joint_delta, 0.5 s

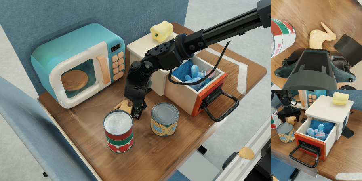R joints 27 21 19 3 37 -22, 314 162 29, 7 13 -99, 72 -69 -3, 45. Camera 71 377 457, 50 -43 -75, -66 -75 0

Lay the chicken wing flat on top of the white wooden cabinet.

R500524502500479500490
